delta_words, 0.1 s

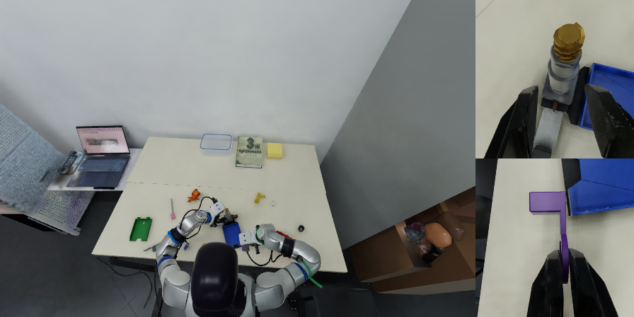R 46 968 252, -31 95 -4, -16 -1 99, 4. L -88 929 375, 59 71 38, 52 2 -85, 35. Camera 1021, -2 79 62, 100 2 0

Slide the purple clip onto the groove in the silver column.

R left 10 up 25 away 8 tipnear 2 cw 3 tipleft 7 close 4 L left 8 up 11 near 8 tipright 1 open 1
